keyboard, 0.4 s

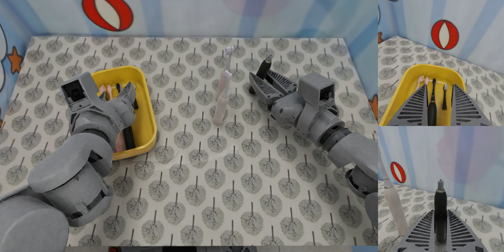R 187 512 373, -40 35 85, 90 1 43, 26. L -172 504 316, -9 61 78, 93 -23 28, 58. Base. Camera 580, 1 91 40, 100 -1 0

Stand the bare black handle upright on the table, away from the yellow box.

R> d1 f4 w1 x26 L> a8 r9 s5 j3 z6
